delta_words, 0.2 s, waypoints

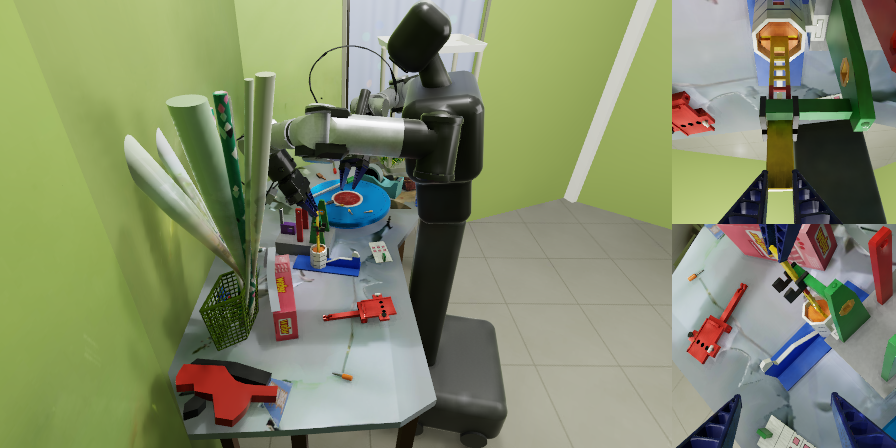R 38 647 1156, -30 66 -69, -60 43 68, 59. L -62 676 1042, 51 85 -8, 16 0 99, 17. Camera 886, 0 57 82, 100 0 0

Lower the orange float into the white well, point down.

R right 0 tipaway 0 open 1 L down 3 tipaway 0 close 17
